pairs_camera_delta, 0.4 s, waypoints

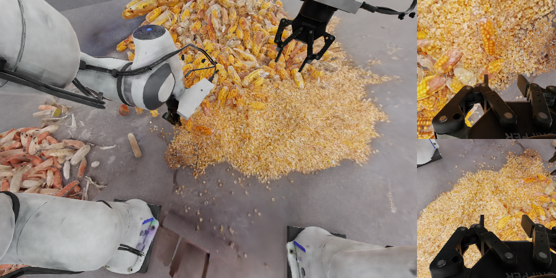R 229 -213 532, -24 73 64, -83 -49 25, 66. L -92 -80 696, 10 42 90, -55 78 -30, 53. Camera 703, -7 -36 -93

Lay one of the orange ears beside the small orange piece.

R: position x=+0 y=+0 z=+0 rotation rx=-0.1 ry=+0.0 rz=-0.1 grip=+1 | L: position x=+80 y=+14 z=-17 rotation rx=+2.3 ry=-7.3 rz=-12.2 grip=+2
